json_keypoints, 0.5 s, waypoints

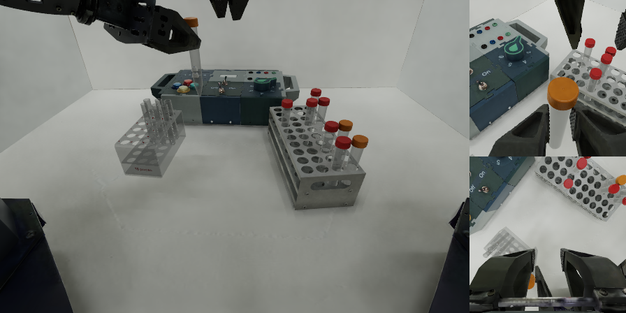R 287 22 277, 0 1 -100, -79 -61 0, 30. L 277 82 237, 59 -69 -42, -76 -65 0, 15. Camera -117 8 313, 80 2 -60, 1 -100 -2
{"right": {"points": [287.4, 20.8, 396.6, 307.2, 36.8, 276.7, 267.4, 6.4, 276.5]}, "left": {"points": [206.9, 165.1, 287.4, 264.1, 70.7, 237.4, 290.4, 93.0, 237.3]}}

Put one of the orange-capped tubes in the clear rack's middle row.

{"right": {"points": [228.7, -149.4, 330.3, 252.9, -137.1, 210.3, 203.8, -161.3, 210.3]}, "left": {"points": [248.6, 255.7, 254.4, 307.2, 162.5, 205.5, 323.1, 174.7, 205.5]}}
